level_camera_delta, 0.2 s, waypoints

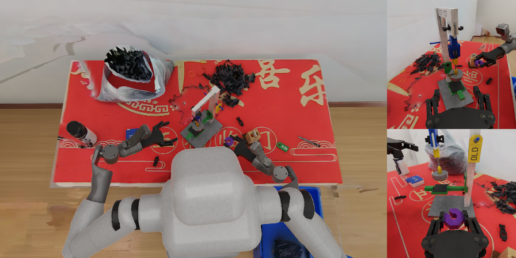R 158 1074 300, -76 18 62, 63 -2 78, 40. L -95 977 315, 86 24 44, 46 -1 -89, 72. Camera 1200, 0 95 32, 100 0 0

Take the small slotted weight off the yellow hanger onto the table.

R545533466498507499460 L500500500500500500500
